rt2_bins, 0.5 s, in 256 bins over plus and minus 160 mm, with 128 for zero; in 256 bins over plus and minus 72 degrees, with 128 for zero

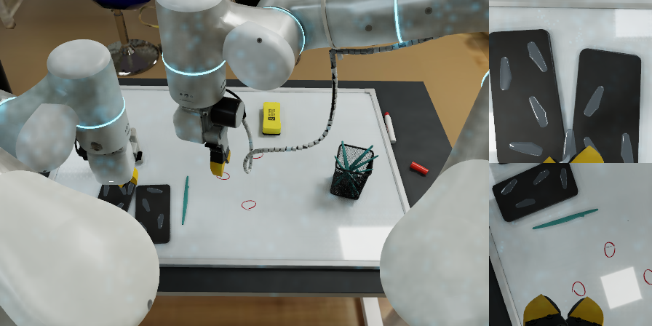R 609 58 161, 0 0 -100, 95 -32 0, 17. L 653 277 56, 1 0 -100, 9 100 0, 7. Camera 61 34 836, 64 -3 -77, -3 -100 1

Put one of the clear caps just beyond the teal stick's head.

0 146 70 129 128 128 220 224 186 51 127 128 129 136 255
